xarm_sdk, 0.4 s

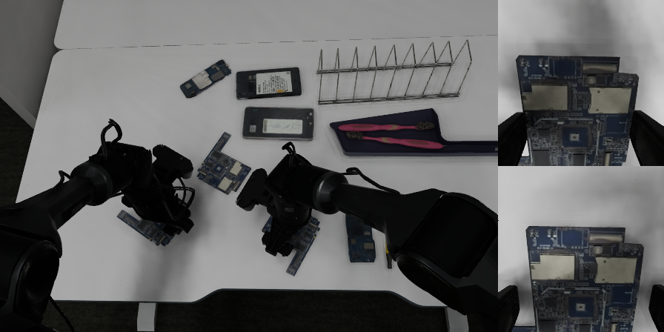R 258 -2 15, -1 -1 -100, 88 -48 0, 93. L 261 241 52, -3 0 -100, -53 -85 1, 74. Camera -4 4 858, 41 9 -91, 4 -100 -8
right.set_servo_cartesian([258.2, -2.1, 15.3, -180.0, 0.9, 61.6])
right.set_gripper_position(791)
left.set_servo_cartesian([260.5, 241.3, 51.8, 179.3, 1.6, -32.0])
left.set_gripper_position(629)

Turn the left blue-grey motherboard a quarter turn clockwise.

right.set_servo_cartesian([256.8, -4.7, 10.2, -180.1, 0.9, 61.4])
right.set_gripper_position(799)
left.set_servo_cartesian([252.5, 254.0, 51.3, 179.1, 0.8, -74.6])
left.set_gripper_position(533)
